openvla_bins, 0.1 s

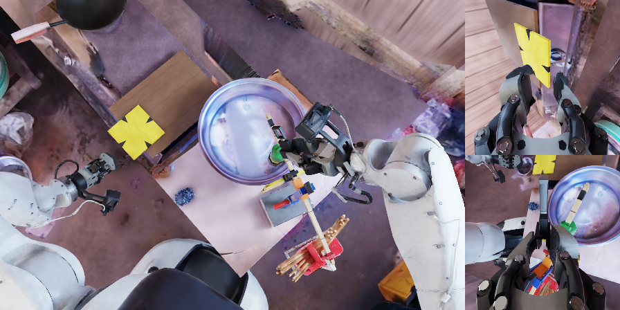R 129 -6 799, -72 -11 69, 56 -67 48, 20. L -368 27 1134, 54 -42 73, -46 58 67, 27. Camera 1176, 0 -23 -97

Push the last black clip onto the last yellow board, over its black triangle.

122 129 124 132 121 128 0 127 128 131 132 132 125 54
